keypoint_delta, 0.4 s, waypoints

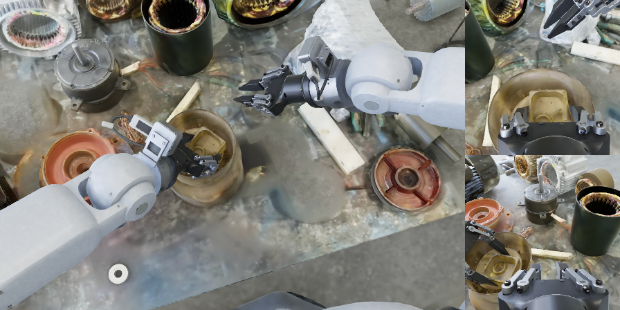R 16 802 428, -69 67 28, 38 0 92, 25. L -53 874 348, 38 77 52, 80 0 -59, 67. Camera 1000, 0 94 35, 100 0 0

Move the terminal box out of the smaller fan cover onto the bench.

R500500500502500504498500495 L499500500481500516519501487
